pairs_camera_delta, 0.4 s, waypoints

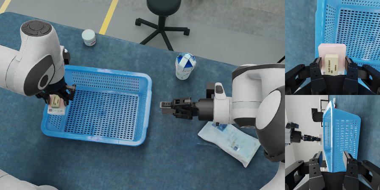R 79 45 989, -97 -3 22, 19 43 88, 44. L -279 20 965, -9 54 83, 100 7 7, 45. Camera 1033, 0 -42 -91

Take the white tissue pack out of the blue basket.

R: position x=+0 y=+0 z=+0 grip=+1 | L: position x=-140 y=-90 z=+33 rotation rx=-1.0 ry=+8.2 rz=+7.0 grip=-40
